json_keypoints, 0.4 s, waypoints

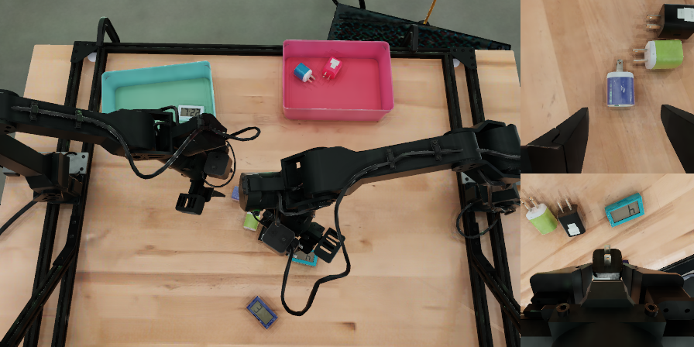R -120 -23 118, -39 12 -91, -55 -83 12, 32. L 8 106 83, -12 -52 -84, -97 24 -1, 49. Camera -224 27 899, 29 0 -96, 2 -100 0
{"right": {"points": [-73.9, -37.5, 228.1, -106.0, -1.2, 115.3, -134.4, -44.0, 121.5]}, "left": {"points": [22.1, 168.4, 183.9, -25.5, 113.9, 82.2, 41.0, 97.5, 83.0]}}

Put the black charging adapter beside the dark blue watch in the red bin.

{"right": {"points": [-9.6, -84.1, 298.5, -25.5, -69.1, 180.1, -44.1, -75.6, 183.5]}, "left": {"points": [21.1, 155.4, 170.9, -29.0, 107.5, 67.0, 37.3, 88.1, 67.0]}}
